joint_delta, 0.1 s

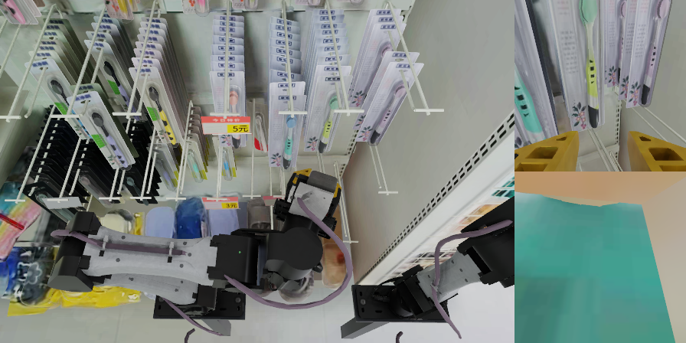R joints -65 91 94 -60 -47 -47, 270 -508 789, 83 -1 -56, -3 -100 -2, 94. L joints -92 52 41 3 -71 -6, 150 -11 815, 94 -35 -3, -35 -94 -2, 31. Camera -151 80 1371, 49 2 -87, 1 -100 -2

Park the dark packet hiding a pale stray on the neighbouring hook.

R500500500500500500501 L523429448513505548501
